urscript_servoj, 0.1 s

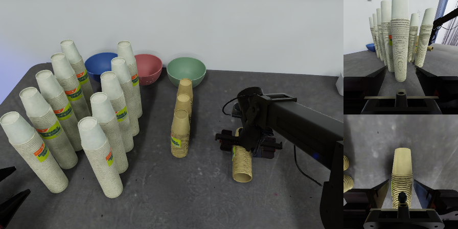R joints 12 131 103 -48 3 17, 484 -210 24, 22 1 -98, -9 -100 -3, 66. L joints 40 95 16 56 77 23, 298 328 102, 77 -63 -11, -63 -77 0, 76. Camera 72 -47 607, 68 7 -73, 10 -100 0
servoj([0.2043, 2.2812, 1.7989, -0.8403, 0.0456, 0.2909]) # right
rq_move(64) # right
servoj([0.6983, 1.6510, 0.2838, 0.9717, 1.3498, 0.4058]) # left
rq_move(34) # left

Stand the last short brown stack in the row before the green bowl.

servoj([0.1983, 2.3208, 1.8732, -0.9305, 0.0272, 0.2868]) # right
rq_move(63) # right
